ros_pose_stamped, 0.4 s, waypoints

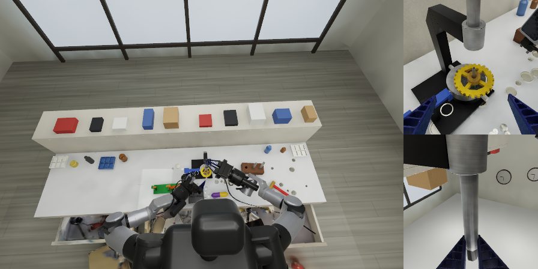R 439 -27 261, 49 87 12, -87 49 0, 15. L 392 22 123, 68 -62 -40, -67 -74 0, 90. Camera 31 19 1317, 49 -2 -87, -5 -100 0
right_pose: {position: {x: 0.4390, y: -0.0275, z: 0.2613}, orientation: {x: -0.336, y: 0.573, z: 0.377, w: 0.646}}
right_gripper: {position: 0.0148}
left_pose: {position: {x: 0.3918, y: 0.0222, z: 0.1235}, orientation: {x: 0.781, y: -0.303, z: 0.509, w: 0.197}}
left_gripper: {position: 0.0899}

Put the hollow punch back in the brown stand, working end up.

right_pose: {position: {x: 0.4387, y: -0.0293, z: 0.2827}, orientation: {x: -0.335, y: 0.573, z: 0.377, w: 0.646}}
right_gripper: {position: 0.0000}
left_pose: {position: {x: 0.3990, y: 0.0106, z: 0.1072}, orientation: {x: 0.789, y: -0.292, z: 0.507, w: 0.187}}
left_gripper: {position: 0.0942}
